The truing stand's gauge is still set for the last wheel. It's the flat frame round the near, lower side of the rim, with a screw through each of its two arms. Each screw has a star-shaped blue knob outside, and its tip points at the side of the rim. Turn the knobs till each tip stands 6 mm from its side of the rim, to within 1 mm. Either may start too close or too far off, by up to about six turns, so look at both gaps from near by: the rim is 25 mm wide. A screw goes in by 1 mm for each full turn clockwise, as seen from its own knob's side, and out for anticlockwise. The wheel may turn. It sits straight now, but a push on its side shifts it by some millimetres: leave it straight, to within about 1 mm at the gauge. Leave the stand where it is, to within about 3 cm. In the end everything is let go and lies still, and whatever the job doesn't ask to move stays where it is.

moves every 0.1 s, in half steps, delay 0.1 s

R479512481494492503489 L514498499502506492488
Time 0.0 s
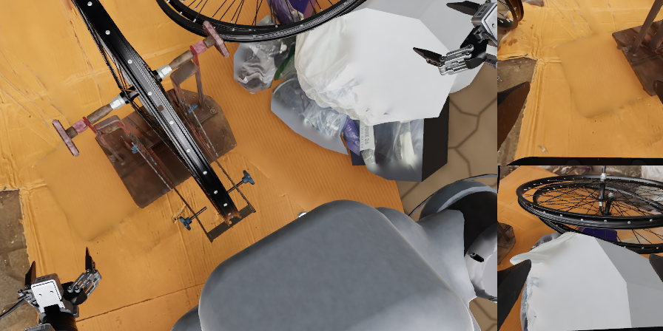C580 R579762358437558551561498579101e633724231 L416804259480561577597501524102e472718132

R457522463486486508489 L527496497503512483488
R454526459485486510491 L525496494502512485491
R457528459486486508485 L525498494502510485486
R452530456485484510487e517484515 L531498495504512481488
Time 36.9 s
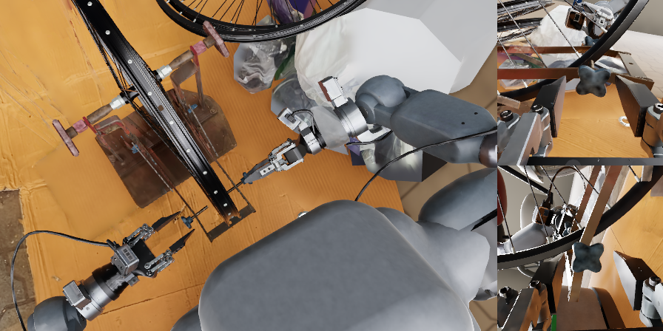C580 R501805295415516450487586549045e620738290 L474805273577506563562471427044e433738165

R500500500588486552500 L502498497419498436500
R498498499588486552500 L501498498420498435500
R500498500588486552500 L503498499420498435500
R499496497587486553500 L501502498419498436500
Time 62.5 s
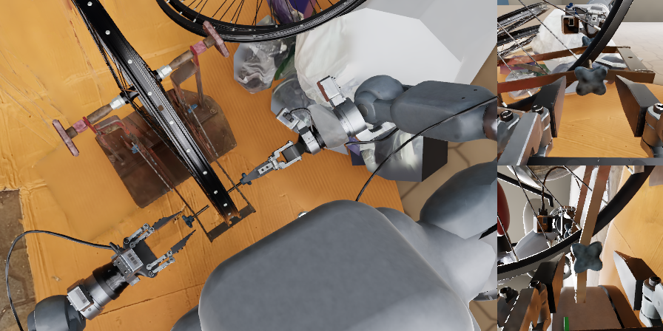C580 R501805296415516450505597523045e621729304 L474805273578506563563498422044e435739165

R537492524504506493508 L502500497419498436500
R530486520506506494508 L504498498422500436500
R518490508504502498506 L504500498457500463500
R513486505501502498506 L501502498460500470500
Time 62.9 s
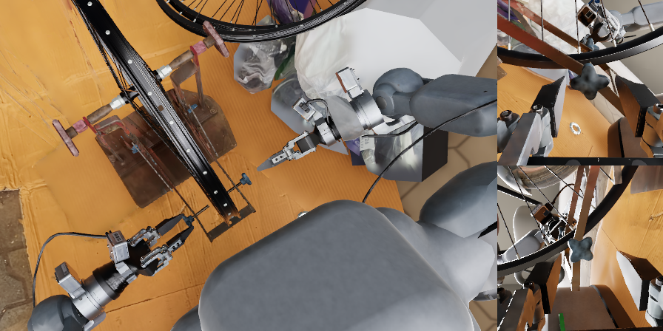C580 R508805301414523454511596527052e626722305 L475804273579505561549435442044e431737166

R515484506502504497505e516466512 L499502497447498460500
R519484511505504496500e518462513 L500500500451498462500
R509490501 L502500501474500480500
R504490498500500500505 L500500500480500483500
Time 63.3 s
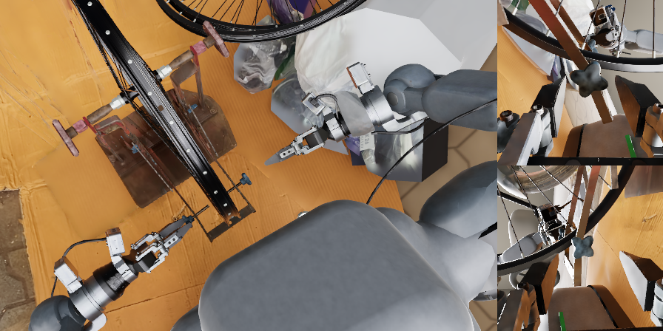C580 R511803303414526457514595528057e630717306 L475803273579505561530410467044e430736166

R504488500501502498505 L497500501473500479500
R508490502 L498504499473500482500
R504488500 L497502501477500484500
R504490500501502498500 L500500500478500482500e476488509
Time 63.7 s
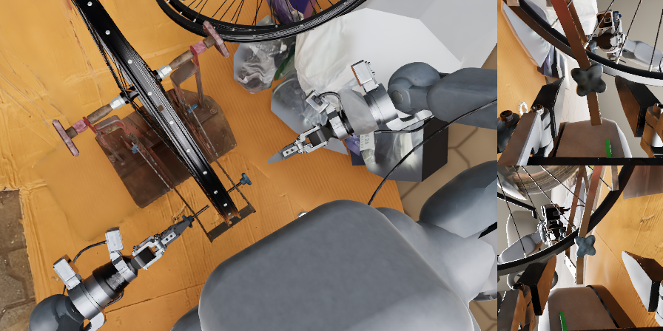C580 R513801304414528458516594529061e631714306 L474803273580504560517403484044e429736167

R506490501e507478509 L500500500480498483500e472484512
R504490500e504480509 L502506497480500486500
R501492498 L505504496490502494474
R499494497 L500502500499502502474
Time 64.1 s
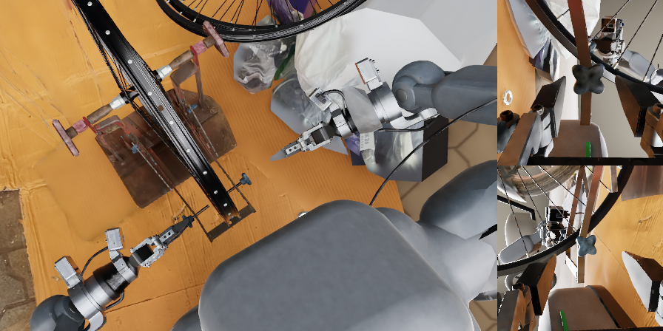C580 R514800305413529459517594530061e632711307 L475803273580504560506400498040e425734168

R498496496 L499500502536502530482e484492507
R498496496 L499496502570504555491e491494504
R498496496 L500496500579504563491
R498498496 L497496501580504561491
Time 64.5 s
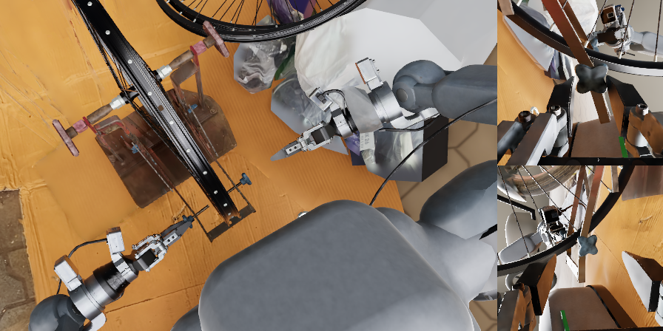C580 R514800305413529459517594530061e632711307 L475804273580506560532412466028e424734169

L497496501582504562490
L499496502580504561490
Re498492508 L499494502580502561490
Re498492508 L500494500581504564490
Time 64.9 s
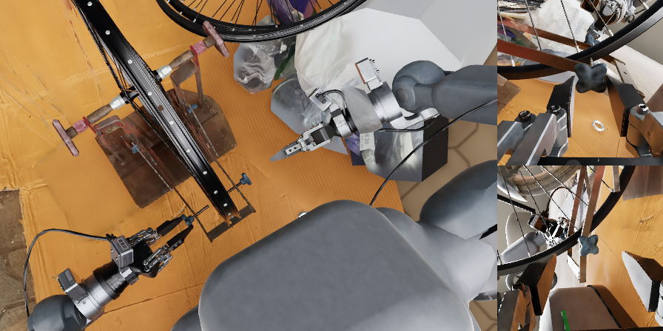C580 R514799305413528459517594529061e632711307 L475805273578507562560469427028e427735168

L500494500546502536517
L500494500514500508517e539522488
L500498500468498472514e528516491
L496500502430494445500
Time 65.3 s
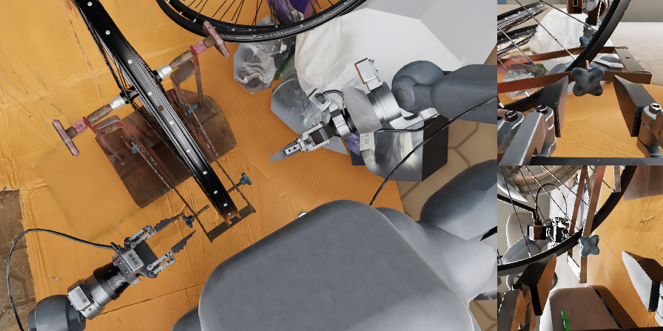C580 R514799305413528459517594529061e632711308 L475804273578505563563491423043e431737166

L497502498420498439500
L502500497419500436500
L503498499420498435500
L501500498419498436500
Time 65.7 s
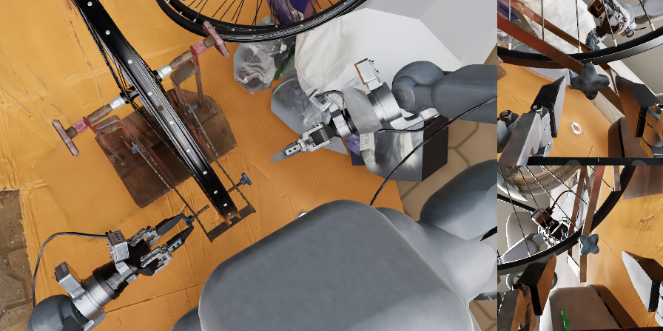C580 R514799305413528459517594529061e632711308 L475803273579505561547430446044e430736167

L501504498419498436500
L501502498419498436500
Re498492508 L501504498455500466474
Re499490509 L499502497491500495474
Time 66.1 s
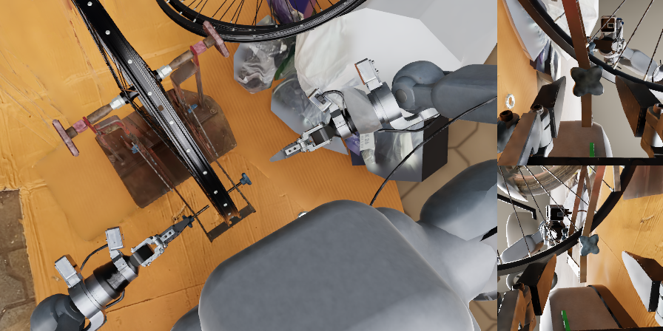C580 R514799305413528459517594529061e632710309 L475803274580503560508400496041e428735168

L498502499536502530482e480488507
L498496499570504555492e485492505
L498496499579504563492
L497496501580504561491
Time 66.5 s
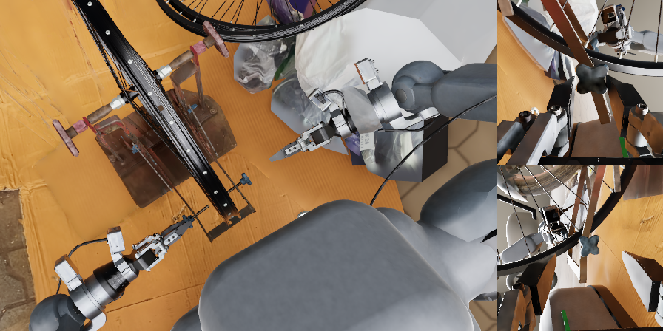C580 R514799305413528459517594530061e631710309 L475804273579506560533412466028e426735168

L498496499580504561490
L498496499580504561490
L498496499580504561490
L498494499579504563490
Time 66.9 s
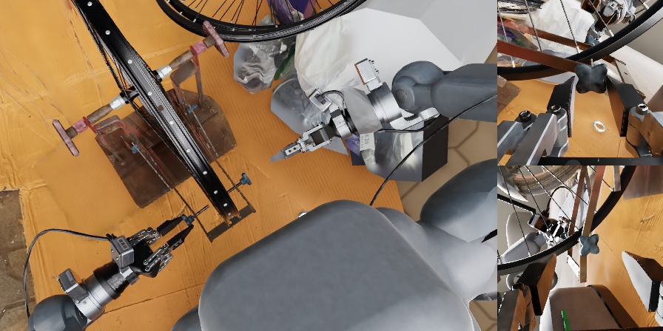C580 R514799305413528459517594529061e631710310 L475805273578506562560469426027e429736167

L498494499546502536518
L500496500515500511518e534516490
L500498500503500502513e530516492
L498496503
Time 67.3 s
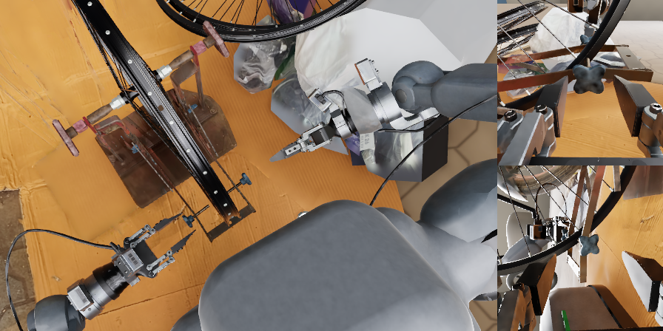C580 R514799305413528459517594529061e631710310 L475805273578506562562505422042e433738166

hold
hold
hold
hold
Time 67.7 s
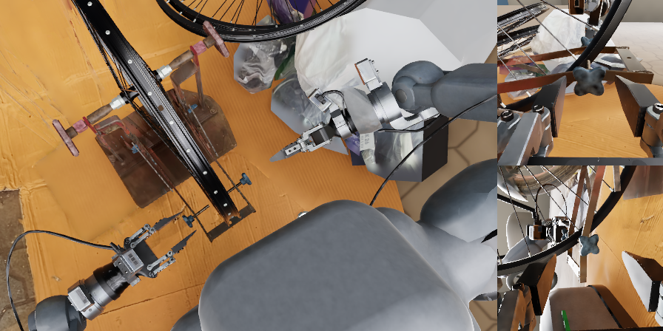C580 R514799305413528459517594529061e631710310 L475805273578506563562505422043e434739165

hold
hold
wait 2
L487500487495496504505
L470498476491492511505
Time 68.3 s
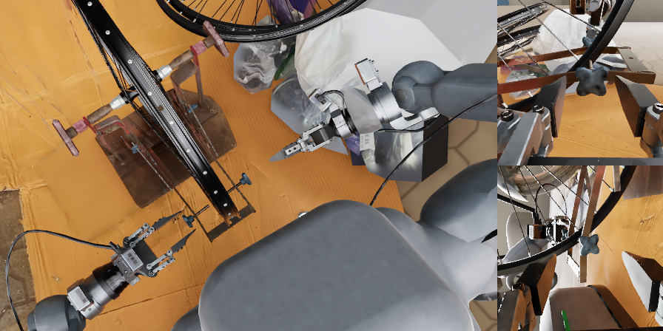C580 R514799305413528459517594529061e631710310 L474805273577507563563505422044e434738164

L462494471489490515507
L468486476490490513505e515466446
L486488485496494507500e530490464
L485484489497492505505
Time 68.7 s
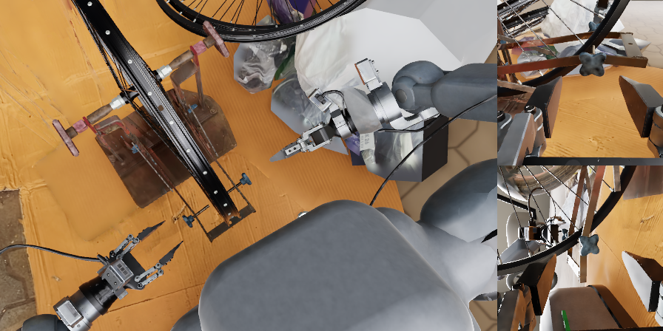C580 R514799305413528459517594529061e631710310 L468804268572518567567505426051e434731156

L482486487496492507505
L480486486495494509500
L491492492497498505500e517494482
L487484490494496506505e521484473
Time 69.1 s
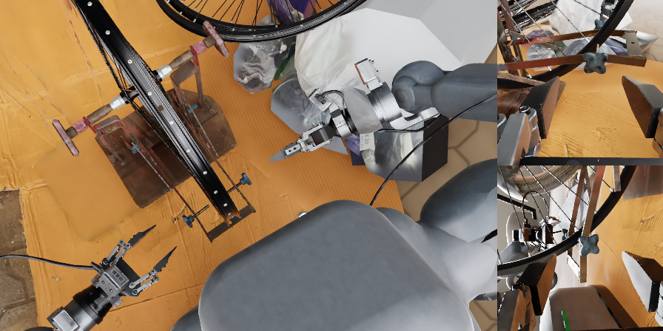C580 R514799305413528459517594529061e631710310 L464802265568524569570506429056e435726150

L478476487492490509500
L484480488495494509500
L500490496
hold
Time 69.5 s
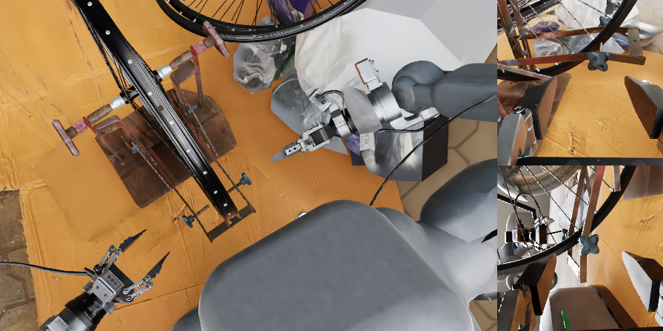C580 R514799305413528459517594529061e631710310 L462799263564530571573507432060e437721145

hold
hold
hold
hold
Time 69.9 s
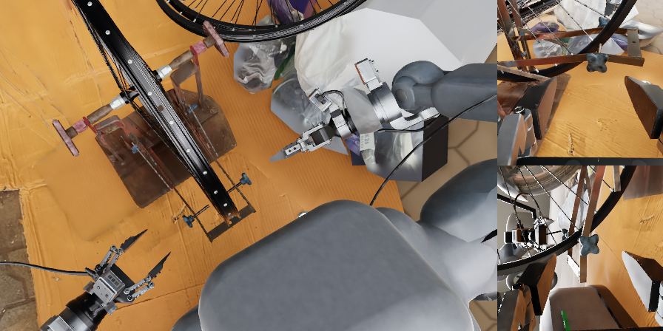C580 R514799305413528459517594529061e631710310 L462799263564530571573507432060e437721145

hold
hold
hold
hold
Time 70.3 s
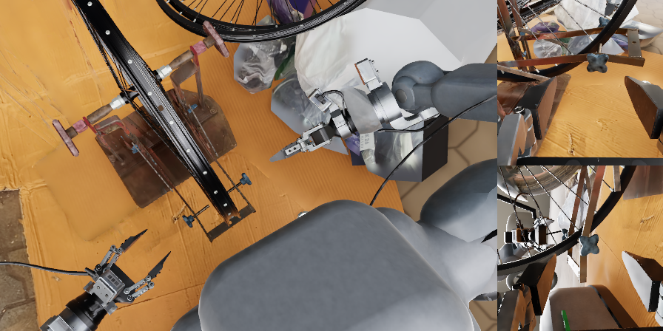C580 R514799305413528459517594529061e631710310 L462799263564530571573507432060e437721145

hold
hold
hold
hold
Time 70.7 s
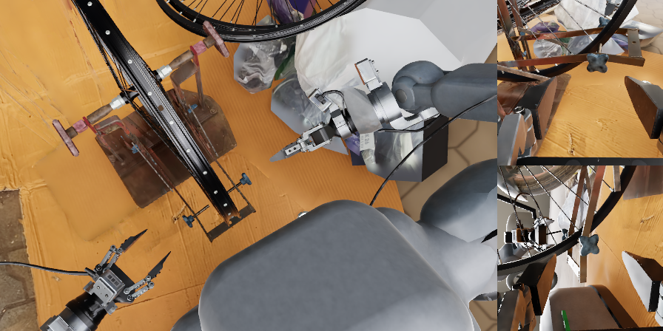C580 R514799305413528459517594529061e631710310 L462799263564530571573507432060e437721145

done
